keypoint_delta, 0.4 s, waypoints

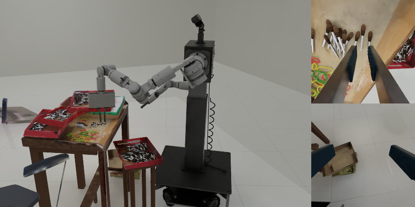R -112 914 2464, -72 68 16, 21 -1 98, 94. L -334 715 1654, -2 100 -1, 97 2 26, 18. Base. Camera 970, 0 34 94, 100 0 0

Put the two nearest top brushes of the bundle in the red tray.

L466493499484503503481496485 B500500500
